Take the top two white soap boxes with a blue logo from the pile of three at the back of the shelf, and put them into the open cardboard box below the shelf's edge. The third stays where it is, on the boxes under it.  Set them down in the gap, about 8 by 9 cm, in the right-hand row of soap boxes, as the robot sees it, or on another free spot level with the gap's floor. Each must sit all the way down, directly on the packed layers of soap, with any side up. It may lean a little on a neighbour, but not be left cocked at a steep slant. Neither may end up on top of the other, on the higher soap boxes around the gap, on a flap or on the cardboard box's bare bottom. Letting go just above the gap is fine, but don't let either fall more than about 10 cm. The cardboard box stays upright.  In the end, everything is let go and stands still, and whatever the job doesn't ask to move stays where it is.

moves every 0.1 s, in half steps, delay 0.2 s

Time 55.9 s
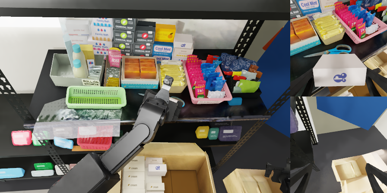C551 R681745342528554579596487476099e661721226 L527647363537557574590499456083e455642279

L489546435476496514490
L492532459486498509490
L497536462485498508490
L493552452479492509490
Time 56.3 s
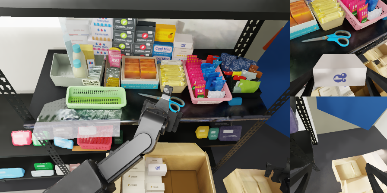C551 R681745342528554579596487476099e661721226 L525652354531567568591499459083e453638274

L494562440476494514490
L499542459484500510490
L500542465485496508490
L493556463481490508490
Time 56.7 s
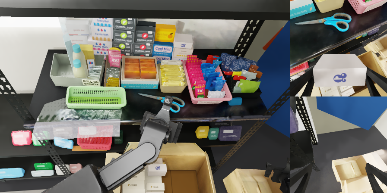C551 R681745342528554579596487476099e661721226 L525660345525576560593499463083e452635272

L502570448476494510490
L502548465483496506490
L508546472486496503490
L505562468482490504490
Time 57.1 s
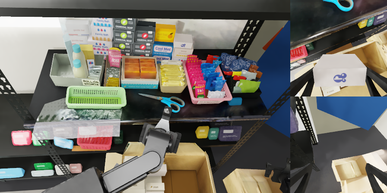C551 R681745342528554579596487476099e661721226 L524669338518583552595500469083e452635273

L510582457476492503490
L511554469484498502490
L507552476486494503490
L503562477484486504490
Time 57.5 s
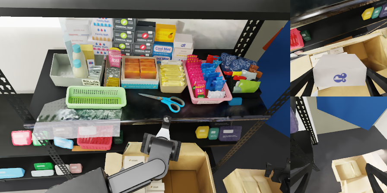C551 R681745342528554579596487476099e661721226 L524679333513588545597499475083e454639276

L514586464476488502490
L511558475486496501490
L510554479486494501490e514514525
L506566480484486504490e520520532
